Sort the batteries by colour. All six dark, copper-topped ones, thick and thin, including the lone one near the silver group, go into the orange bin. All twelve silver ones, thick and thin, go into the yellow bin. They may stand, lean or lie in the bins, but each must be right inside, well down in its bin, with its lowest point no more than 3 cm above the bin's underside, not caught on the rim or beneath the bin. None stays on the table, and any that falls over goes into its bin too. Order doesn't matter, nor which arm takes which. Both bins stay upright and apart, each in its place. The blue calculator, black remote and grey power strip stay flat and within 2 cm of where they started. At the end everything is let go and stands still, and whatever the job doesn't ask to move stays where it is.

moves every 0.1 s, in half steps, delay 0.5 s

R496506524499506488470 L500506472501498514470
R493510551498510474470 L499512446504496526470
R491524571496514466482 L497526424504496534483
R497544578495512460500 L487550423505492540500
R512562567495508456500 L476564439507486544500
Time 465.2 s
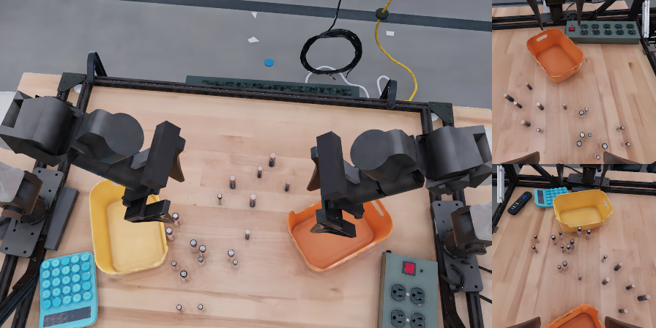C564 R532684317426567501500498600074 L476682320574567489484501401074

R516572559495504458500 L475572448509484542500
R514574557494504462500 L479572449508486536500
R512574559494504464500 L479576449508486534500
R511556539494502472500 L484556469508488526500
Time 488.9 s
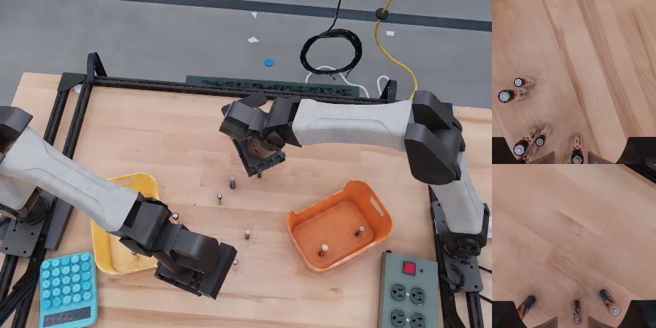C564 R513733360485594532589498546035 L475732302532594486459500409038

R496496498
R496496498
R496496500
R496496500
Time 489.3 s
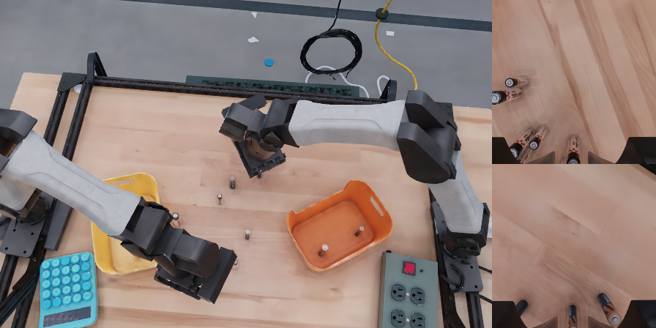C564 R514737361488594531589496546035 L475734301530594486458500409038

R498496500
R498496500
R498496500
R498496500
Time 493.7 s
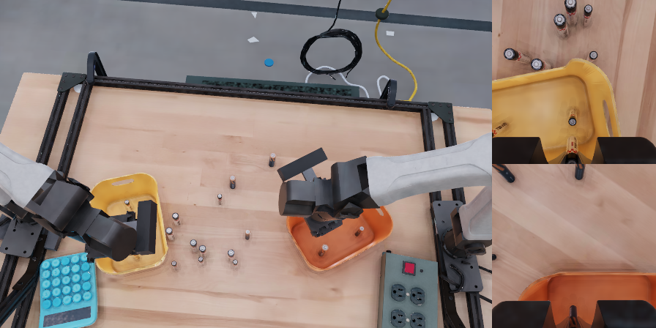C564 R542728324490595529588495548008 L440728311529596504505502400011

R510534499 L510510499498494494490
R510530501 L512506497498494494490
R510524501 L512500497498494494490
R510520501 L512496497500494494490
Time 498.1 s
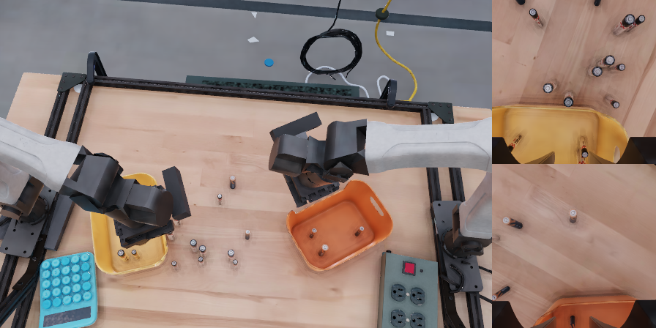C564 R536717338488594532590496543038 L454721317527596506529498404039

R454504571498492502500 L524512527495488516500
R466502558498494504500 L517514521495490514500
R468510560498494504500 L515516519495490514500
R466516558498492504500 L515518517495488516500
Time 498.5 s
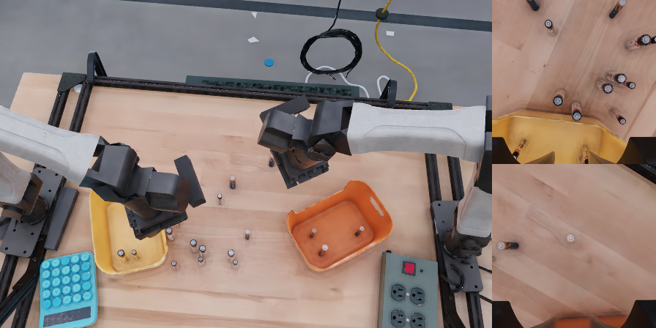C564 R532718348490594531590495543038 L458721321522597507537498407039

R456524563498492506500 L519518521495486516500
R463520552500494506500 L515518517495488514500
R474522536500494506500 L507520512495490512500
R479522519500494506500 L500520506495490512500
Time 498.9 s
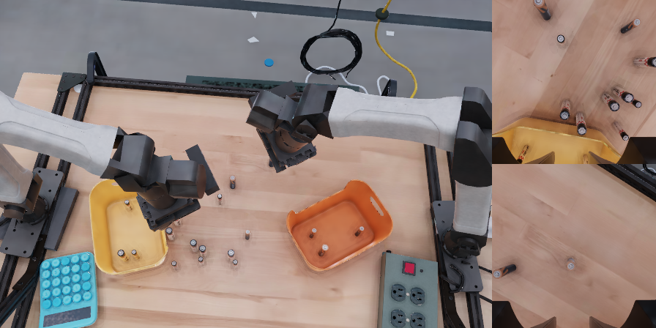C564 R528721357491595531590495544038 L463720325517598507543499410039

R481524513501494508500 L500522504495490512500
R485528511500496506500 L500522506495490512500
R493530508 L500522506495492510500
R495528510 L500520504495492508500
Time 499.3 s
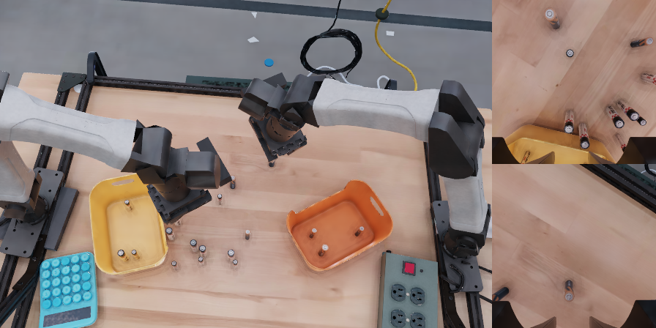C564 R524726366491595530589494545038 L467721328513599507549500413039

R495524510 L500518502495494508500
R497522510 L500518502495494508500
R497522508 L500518502495494508500
R498522506 L498520502495494508500
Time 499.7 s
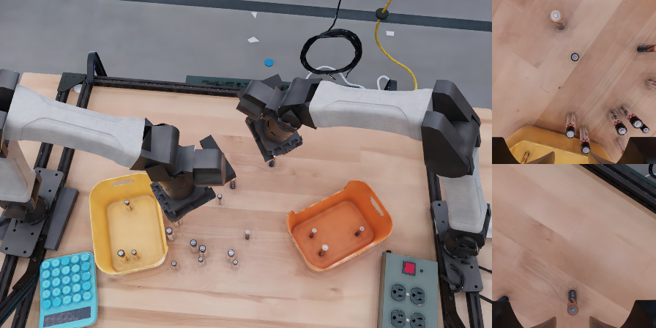C564 R522730367489594531589496546038 L468722329510599507552501415039

R498516506 L496518502497494508500
R498510506 L496518500497496508500
R498506506 L496516500496496506500
R498504504 L496516500496498506500
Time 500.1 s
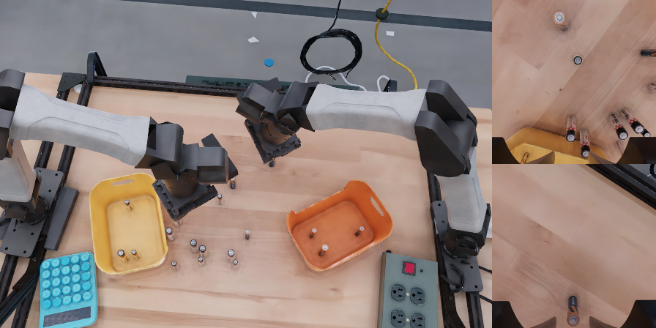C564 R522733368488594531589496546038 L469723330509599506554500416039

R500504504 L496516500496498506500
R500504504 L496514500496498506500
R500504504 L498508498
hold
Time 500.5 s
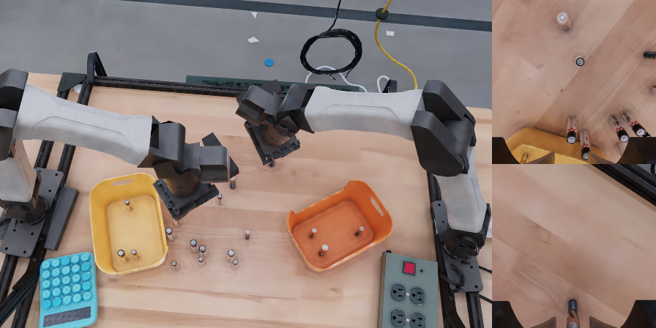C564 R522735368488594531589496546038 L469723330508600506555501417039

hold
hold
hold
hold
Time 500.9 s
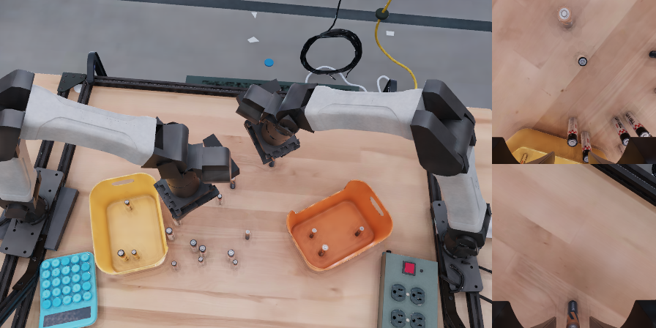C564 R522735369488594531589497546038 L469725330505600505556501417039

hold
hold
R500498500500500500462 L500504500
R500498500500500500462 L502508500
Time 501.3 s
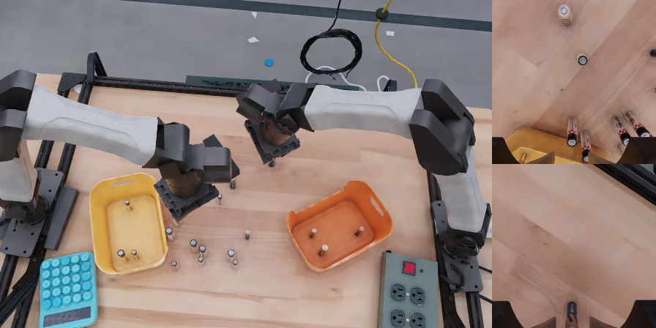C564 R522736369487595530588497547038 L469725330504600504556501417039

R500498500500500500476 L502512500
R500498500500500500489 L500516500
R504470496500500500489 L502518500
R509440491500500500489 L500518500
R509436491 L498518500
R519418481 L496520500
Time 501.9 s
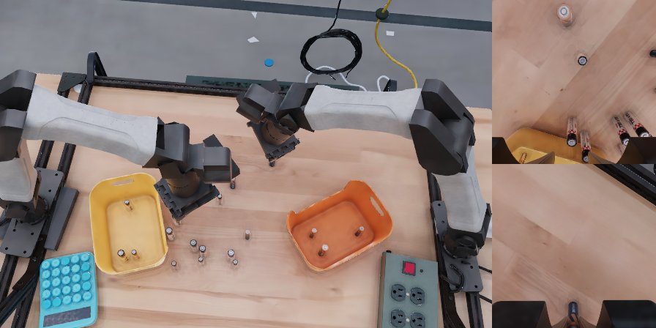C564 R522736369487595530588497547012 L469725330504600504556501417039

R530404470 L494522500
R542392461502500506490 L492524501
R536414468 L490522501
R547436455 L492520501
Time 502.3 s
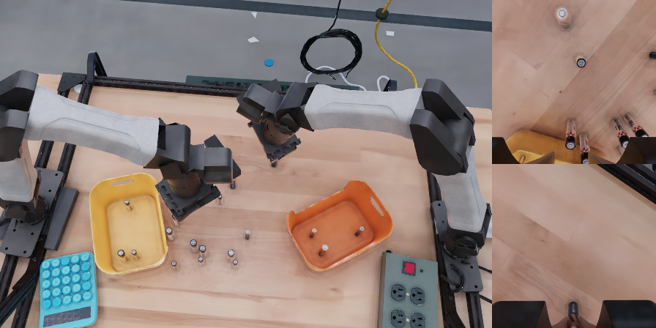C564 R523735368489595529588496547012 L470726330505600504556500417039

R558458442 L492520501
R574460431 L492522501
R555458448 L492522501
R551460453502504504490 L492522501
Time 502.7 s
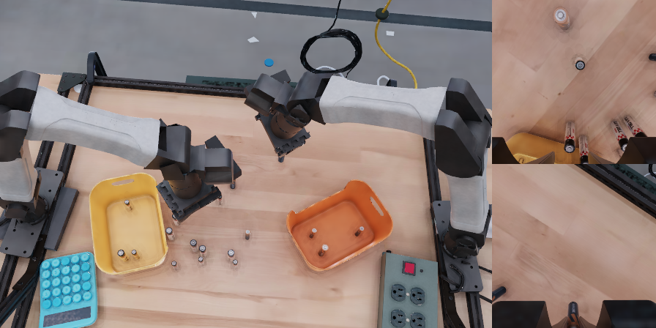C564 R526723366488595530588497547012 L470727330505600504556500417039

R555468450504504506490 L492522501
R570478439 L492522501
R551478453504504504490 L492520501
R547484457504506504490 L492520501
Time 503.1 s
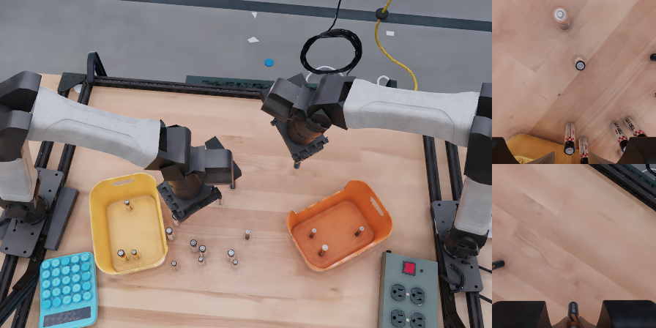C564 R535718359489595528587496548012 L470728330506600504556500417039

R551494457504506504490 L490522501
R567504446504506502490 L490522501
R565516444504504504490 L490524501
R555528450505506508490 L492522501
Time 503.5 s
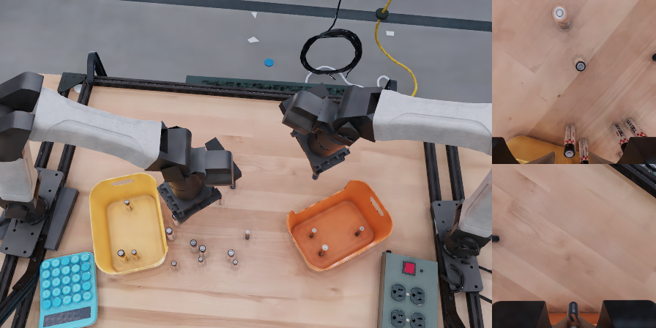C564 R544716351489595528587496549012 L470729330505600504556500417039

R547536459505506508490 L492522501
R528526472505506508490 L492520501
R507524488505506510490 L492520501
R492524499507506514490 L492520501
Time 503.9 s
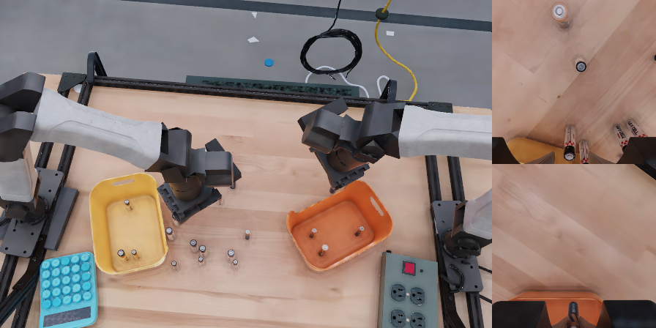C564 R552716344490596528587495549012 L470729330505600504556500417039

R490530501507506512490 L490520501
R492526501507504510490 L490520501
R490518501505504512490 L490518501
R488516501505504510490 L490518501
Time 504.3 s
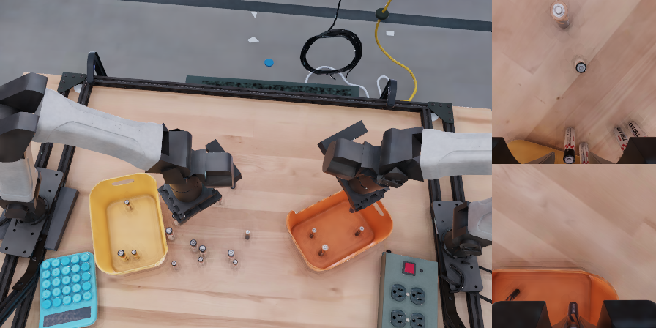C564 R563724335492596527587493549012 L470731330506600504556500417039

R492514501505502508490 L490518501
R492512501505502508490 L490518501
R494514500504502506490 L492514501
R498516498504502504490 L496508500
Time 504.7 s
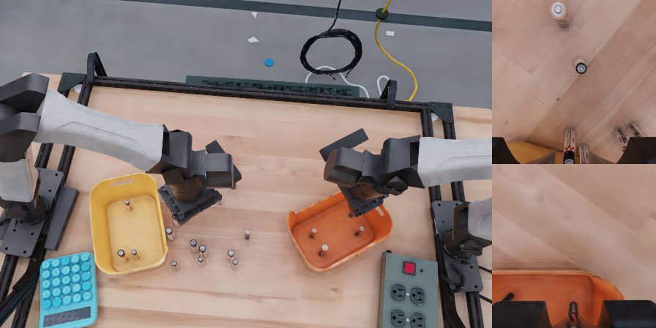C564 R564729335491596528588494548012 L470731330506600504556500417039

R498512498
R496506498
R496502500
hold
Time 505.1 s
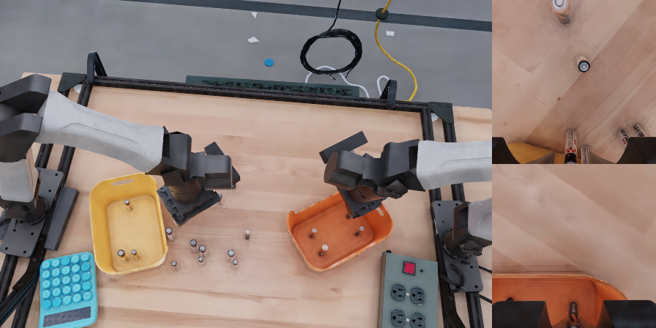C564 R563732335489595528588496548012 L469733330504600504556501417039

hold
hold
hold
hold
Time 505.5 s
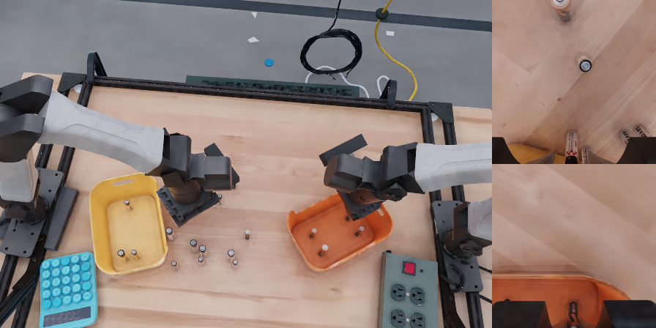C564 R563733335489595529588496548012 L469734330505600504556501417039

hold
hold
hold
hold
